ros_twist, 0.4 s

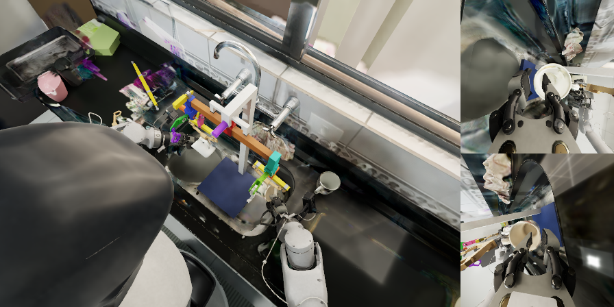R 463 -123 16, 52 62 -59, -28 -53 -80, 19. L 472 269 2, 69 -56 -47, 18 -49 85, 19. Camera 149 -174 931, 35 28 -89, 62 -78 0

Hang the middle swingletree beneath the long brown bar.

right_twist: {linear: {x: 0.000, y: -0.002, z: -0.001}, angular: {x: 0.00, y: 0.01, z: 0.00}}
right_gripper: {position: 0.028}
left_twist: {linear: {x: -0.001, y: -0.002, z: 0.001}, angular: {x: 0.00, y: 0.00, z: 0.00}}
left_gripper: {position: 0.028}
